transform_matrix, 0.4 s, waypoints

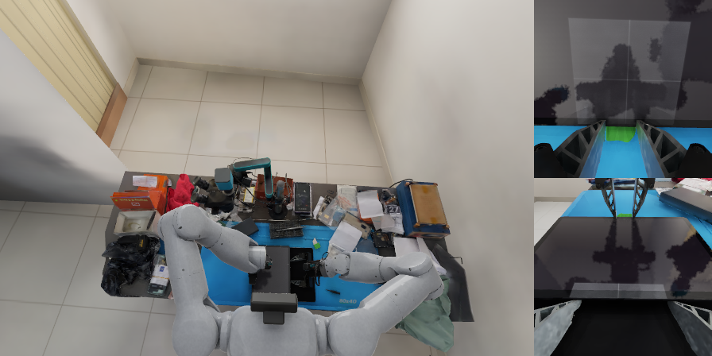R 229 -87 19, 0 82 -58, 100 0 0, 82. L 227 89 25, 0 3 -100, -100 -1 0, 28. Camera 25 17 1273, 47 1 -88, 3 -100 0
right matrix: 0.003 1.000 0.002 0.229 0.575 -0.003 0.818 -0.087 0.818 -0.001 -0.575 0.019; gripper: 0.082
left matrix: 0.012 -1.000 0.003 0.227 -0.999 -0.012 0.033 0.089 -0.033 -0.003 -0.999 0.025; gripper: 0.028

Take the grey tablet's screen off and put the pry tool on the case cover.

right matrix: 0.005 1.000 0.002 0.229 0.574 -0.005 0.819 -0.064 0.819 -0.003 -0.574 0.019
left matrix: 0.009 -1.000 0.001 0.228 -0.995 -0.009 0.095 0.111 -0.095 -0.002 -0.995 0.025; gripper: 0.001
